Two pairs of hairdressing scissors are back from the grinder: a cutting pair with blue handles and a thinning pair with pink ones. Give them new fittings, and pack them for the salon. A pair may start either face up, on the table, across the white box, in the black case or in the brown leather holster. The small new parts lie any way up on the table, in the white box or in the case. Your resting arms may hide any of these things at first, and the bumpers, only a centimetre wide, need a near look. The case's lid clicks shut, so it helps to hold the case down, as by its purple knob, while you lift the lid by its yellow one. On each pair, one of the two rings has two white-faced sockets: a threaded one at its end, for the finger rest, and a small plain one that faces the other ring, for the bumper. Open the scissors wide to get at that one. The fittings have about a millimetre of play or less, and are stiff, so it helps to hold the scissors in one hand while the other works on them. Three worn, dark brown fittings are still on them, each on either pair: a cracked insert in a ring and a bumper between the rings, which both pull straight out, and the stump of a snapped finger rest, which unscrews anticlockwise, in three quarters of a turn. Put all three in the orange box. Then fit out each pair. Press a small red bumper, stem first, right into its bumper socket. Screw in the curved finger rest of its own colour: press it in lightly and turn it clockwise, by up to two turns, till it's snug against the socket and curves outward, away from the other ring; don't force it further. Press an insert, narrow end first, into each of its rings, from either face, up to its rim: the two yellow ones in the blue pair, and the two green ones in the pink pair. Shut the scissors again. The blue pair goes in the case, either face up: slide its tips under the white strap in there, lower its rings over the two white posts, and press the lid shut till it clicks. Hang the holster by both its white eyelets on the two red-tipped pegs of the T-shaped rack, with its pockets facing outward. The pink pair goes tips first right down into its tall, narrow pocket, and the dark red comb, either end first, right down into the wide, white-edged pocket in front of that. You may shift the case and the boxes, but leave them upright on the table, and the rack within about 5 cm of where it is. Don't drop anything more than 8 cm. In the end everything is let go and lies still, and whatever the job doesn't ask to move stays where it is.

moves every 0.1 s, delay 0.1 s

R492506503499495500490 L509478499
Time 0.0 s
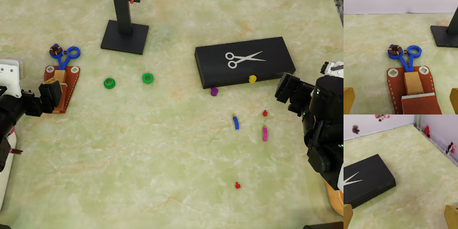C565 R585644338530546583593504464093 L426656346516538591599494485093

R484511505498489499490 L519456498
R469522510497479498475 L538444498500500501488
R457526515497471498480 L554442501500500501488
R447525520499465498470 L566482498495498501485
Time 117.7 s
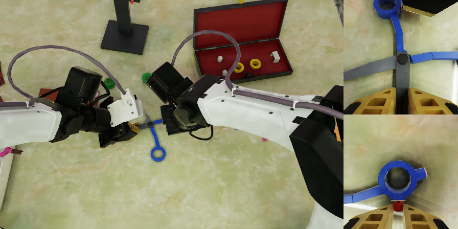C565 R513674327496596529598498521009 L486674322567572517525499403012

R499500503 L501500497
R499499503 L501500497
R499500503 L501500498
R499500503
R499500503
R499500503 L500500498
R499500503
R499500503 L501500498
R500500501 L501500498
R500500500500500500492
R500500500500500500514
R500500500500500500514
R500500500500500500511
R498497498 L499499502
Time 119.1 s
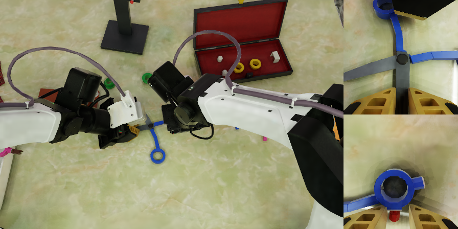C565 R513675327496596528598498520021 L486674321568571515522500403012

R498497498 L499499502
R497498498 L499500502
R498474497 L499499502
R498450496 L499500502
R498459498501493501500 L499500502
R500473498502486503500 L499499502
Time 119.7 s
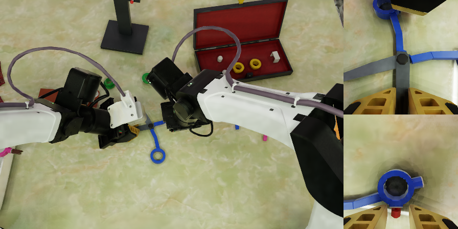C565 R512671328496596529598498520021 L486674321568571515522500403012

R503488495502474503514 L499499502
R503495493500465503514 L500499502
R497491496501457506516 L499500502
R489483499503453510508 L499500502
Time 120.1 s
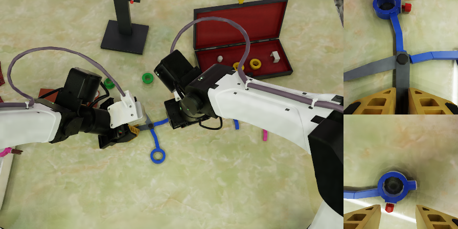C565 R515669329490596527590497544038 L486674321568571515522500403012

R485481499504450512511 L500499502
R484483497504448513507
R484486495503447513511 L499500502
R484488494503446513507 L499500502
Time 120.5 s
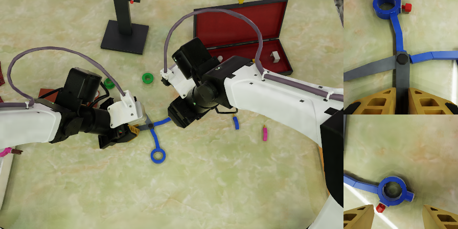C565 R515667332474594521563500578052 L486674321568571515523499403012

R483490494503446513511 L500499502
R482493494502447513508 L500499502
R485500490500448511506 L500500502
R488504485498450510500 L500499502
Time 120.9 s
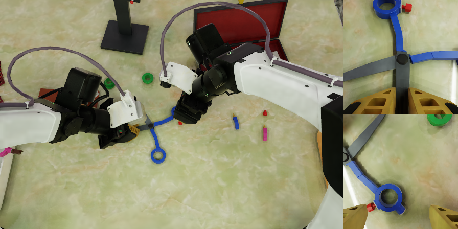C565 R513666336460591513527498596063 L486674321568571515523499403012

R490505482497456509500 L500500502
R491503480496463508500 L500499502
R492498479494475507500 L500499502
R492495479493484507500
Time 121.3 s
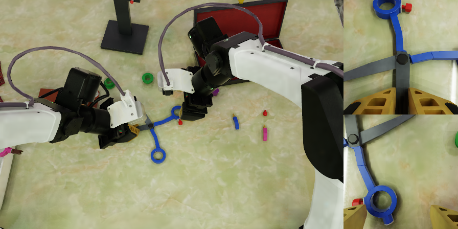C565 R512670338456590500489495599064 L486674321568571515523498403012

R493493480493491506500
R494493481492494506500
R494494482492496505500
R495494482491497505500
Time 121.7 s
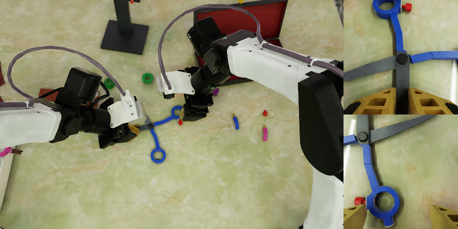C565 R512670337455589496480494598064 L486674321568572515523498403012

R495494485492498504500
R495495488494499504500
R496496493497499503500
R498498496
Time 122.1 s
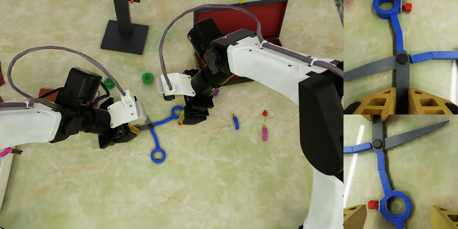C565 R511669334452587490478499598064 L486674321568572515523498403012

R499499498
hold
hold
hold
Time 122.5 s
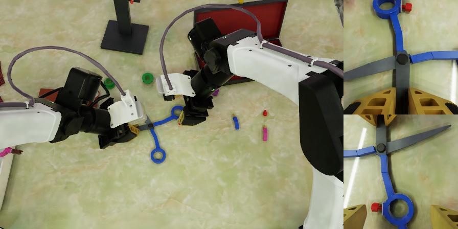C565 R510668333451586489478500598064 L486674321568572515523498403012

R501504498
R502508496
R502511495
R502511497
R499508501
R498507504504501501500
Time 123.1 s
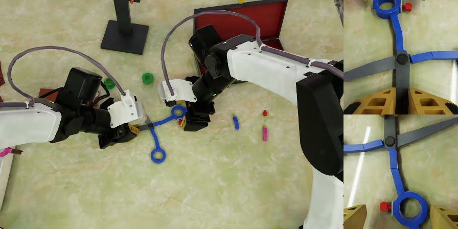C565 R512672330453587486478504597064 L486674321568572515523498403012

R497508506504501501500
R497508506504501501500
R497507505503501501495
R498507504503501501495
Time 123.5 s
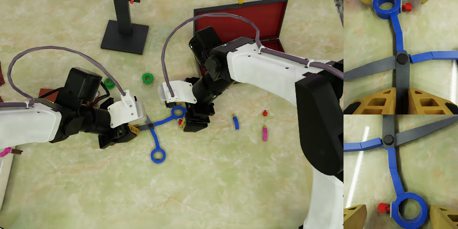C565 R512672330452587487478503598063 L486674321568572515523498403012

R498506504
R498506503
R498505504
R498505503
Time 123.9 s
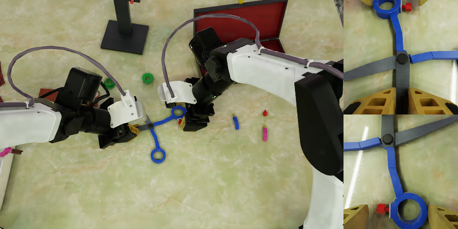C565 R512673330452587487478502598060 L486674321568572515523498403012

R499504503501500500490
R499503502501500500490
R499502502500500499494
R500502500
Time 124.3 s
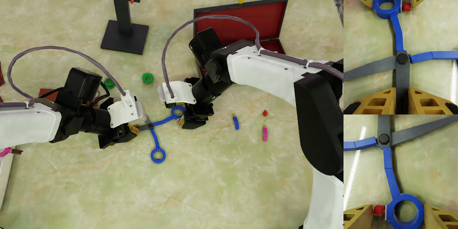C565 R511673331451586489478500598050 L486674321568572515523498403012

R500502500
R500502500
R500502500500500499489
R500502501500500499489
R500502499500500499493
R500501499500500499494
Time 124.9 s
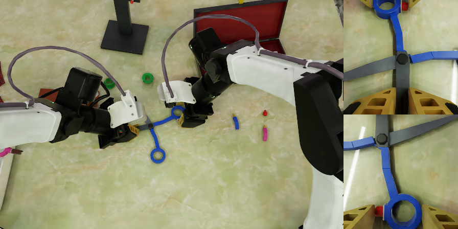C565 R511674332451586490478499598046 L486674321568572515523499403012

R500501499499500499494
R500501499500500499504
hold
hold
hold
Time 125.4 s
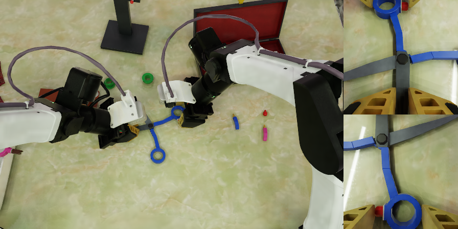C565 R511674332451586489478500598046 L486674321568572515523499403012

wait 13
R501500500
R501500500500500500515 L500500500500500500521
R500500500500500500515 L500500500500500500521
R501500500500500500510 L500500500500501500517
R502497502
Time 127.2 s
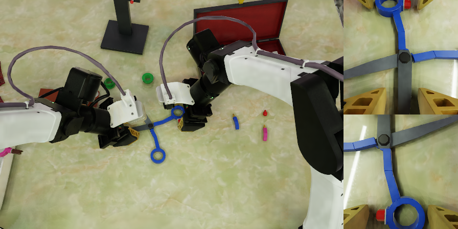C565 R511674331452587489477500597059 L485674322567573516525499403032

R503497503 L502499499
R503498503 L502499498
R503477502 L498472497
R502456502 L494444496
R523453509502509498500 L495458498501506502506
R545453517505518496500 L496485499502509504506
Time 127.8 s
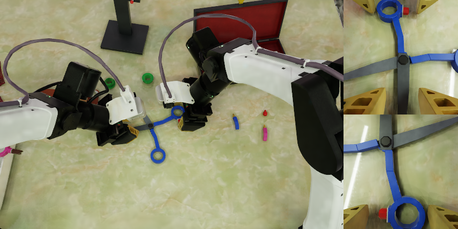C565 R511670331452587488478501598059 L485663323567572518524502403035

R566459520506526494500 L495513495498515512516
R575468519505530492500 L493522491495520519513
R551480509502521493500 L494511498498525523521
R526486501501511496500 L494503501501529525514
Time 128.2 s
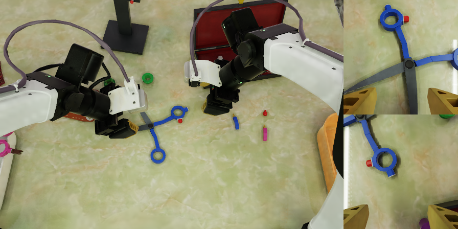C565 R529662339456589505503496600059 L485664326561578510512503401054

R508490496500504498500 L492506496499532529524
R503490493 L489512489497534533517
R503490494 L485514485496531532518
R502490494 L482513484495527529510
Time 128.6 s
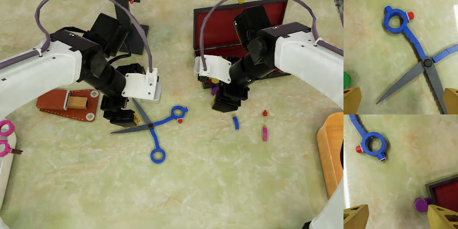C565 R533661340459591508509496599059 L488662332544590501483510402083

R501490495 L480512482494519521506
R501492497 L482510483494512515500
R500496498 L484509483494507510500
L488508485494504508500
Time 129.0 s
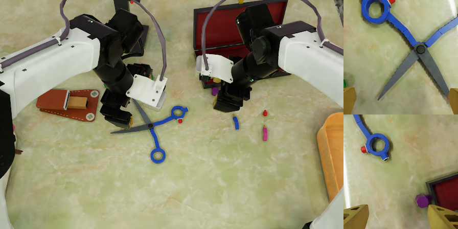C565 R533659339459591509509495599059 L486663331528596495466505406090

L492507488495503506500
L493507489495503505500
L495506491496502504500
L497504494497501503500
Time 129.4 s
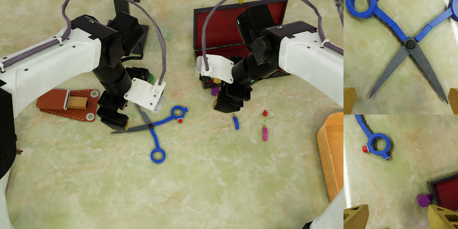C565 R533659339459591508509495599059 L484664329524597491463501407090

L499501497
hold
hold
hold
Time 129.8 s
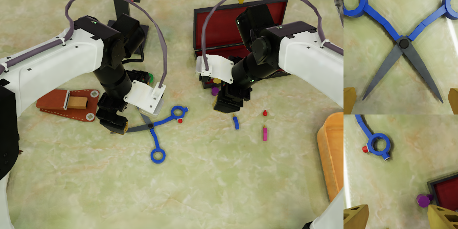C565 R533659339459591508509495599059 L484665328522597489462498407090

hold
L503508499500500499500
L505514497
L507519496501501499500
L506519497
L505518498
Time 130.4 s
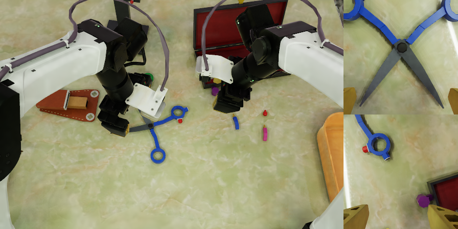C565 R533659339459591508509495599059 L485667327521597488461498408090

L505516501
L504515501
L505516500
L503514500
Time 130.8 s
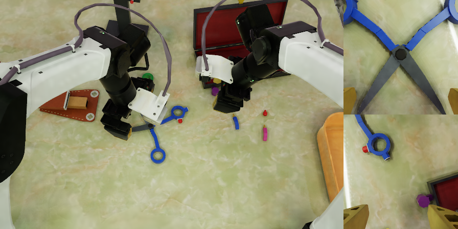C565 R533659339459591508509495599059 L486670326522597489460498408090

L503514500
L503514500
L502512500
L501510499
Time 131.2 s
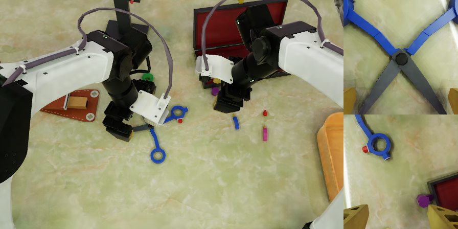C565 R533659339459591508509495599059 L486672326522597489459499409090

L501508500
L500507500
L501507500
L500507499
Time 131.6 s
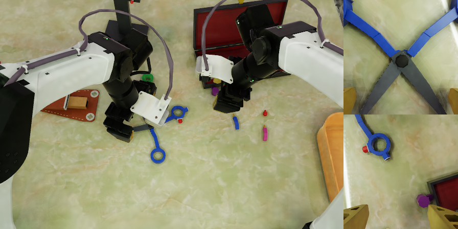C565 R533659339459591508509495599059 L487673326522597489459499409090

L500506500
L501503501
L502501501
L501500500
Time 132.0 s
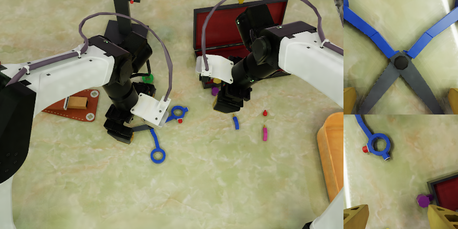C565 R533659339459591508509495599059 L487675326522597490461499408090

hold
hold
hold
hold
L500500499499501500485
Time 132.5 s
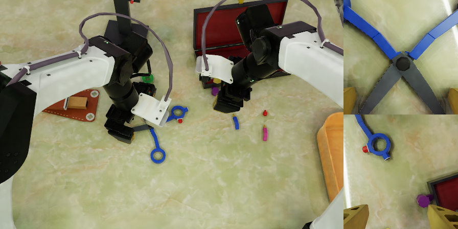C565 R533659339459591508509495599059 L487675326522597490461500408090

L500500499499501500485
L500500500499501500491
L500499500
hold
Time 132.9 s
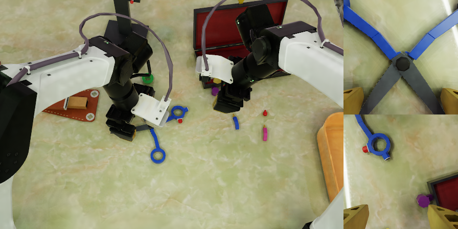C565 R533659339459591508509495599059 L487675326522597490461499408076

L500498500
L500498500500501500485
L500498500500501500485
L500498500500501500492
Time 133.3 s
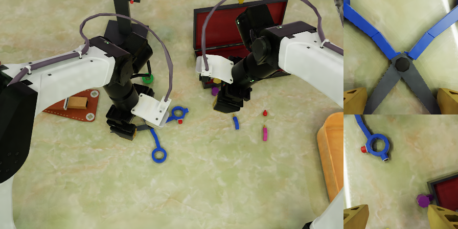C565 R533659339459591508509495599059 L487675326522597490461499408065

hold
hold
hold
L500499500500500500484
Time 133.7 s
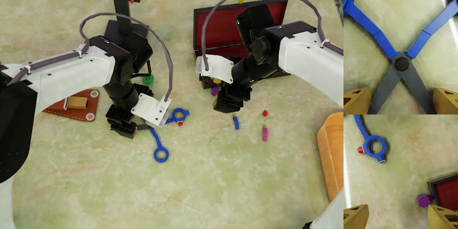C565 R533659339459591508509495599059 L487675326522597489461499408061

L500499501500500500484
L500500501500500500491
hold
hold
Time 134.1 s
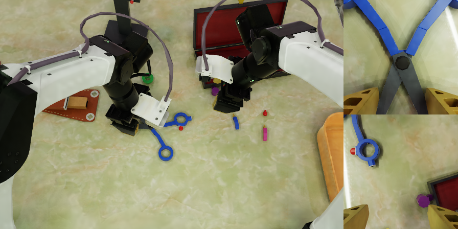C565 R533659339459591508509495599059 L487675326522597489460499408046

hold
L500500500500499500485
L500500500500500500485
L500500500500500500492
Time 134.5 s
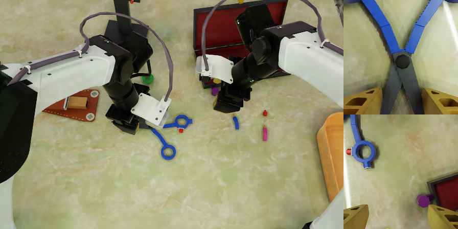C565 R533659339459591508509495599059 L487675326522597489460499408035

hold
hold
hold
L501500500500500500484
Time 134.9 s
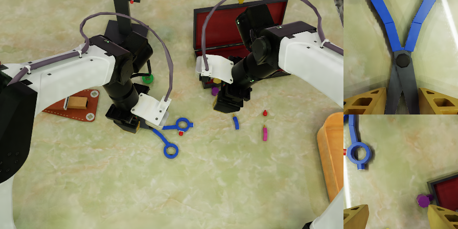C565 R533659339459591508509495599059 L487675326522597489460498408032

L500500501500499500484
L500500501500499500491
hold
hold
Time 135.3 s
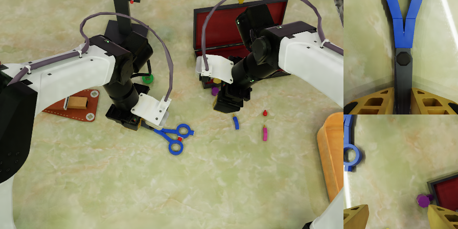C565 R533659339459591508509495599059 L487675326522597489460498408016

hold
L500500500500500500484
L500500500500500499484
L501500500500500499486
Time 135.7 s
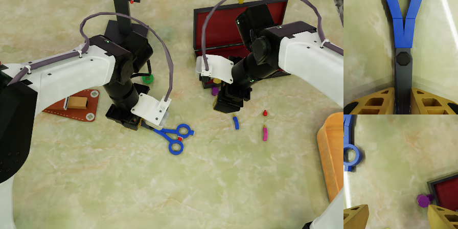C565 R533659339459591508509495599059 L487675326522597489460498408016

L501500500500500500486
L501500500500500500486
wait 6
L500500500500500500522
L500500500500500500522
L500500500500500500518
hold
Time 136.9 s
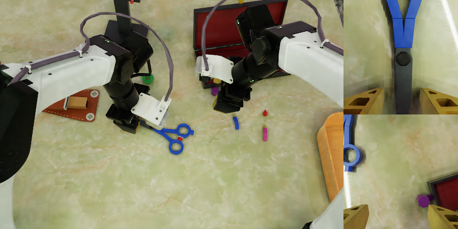C565 R533659339459591508509495599059 L487675326522597489460498408036

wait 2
R509500508500504501500 L500478500
R517500517500508502500 L500457500
R532500532499515504493 L487461510503492500500
R545500547499521506493 L472473518504484501500
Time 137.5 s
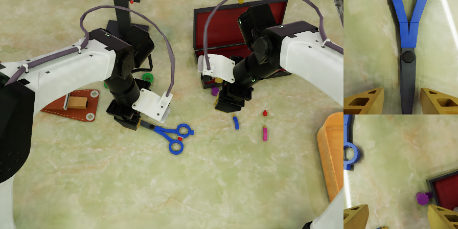C565 R537660341459591509514497599057 L488669329523597490461500408036

R549495557500524508491 L471485511503485501500
R547492558501525509495 L476491506502489502500
R536490549501520509494 L488493499502495502500
R527491539501516509500 L495492498503498501500
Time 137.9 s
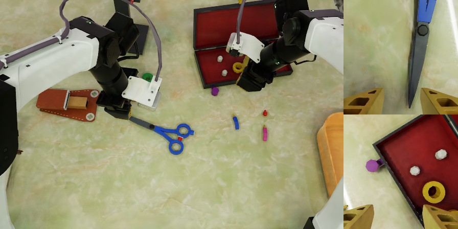C565 R554661358460590519539498592047 L482667332523597493473500404036

R513492524501510507500 L495491498503499501500
R503492513501505506500 L495491498503499501500
R498492507501503505500 L496492499503499501500
R497492507501502505500 L498494500
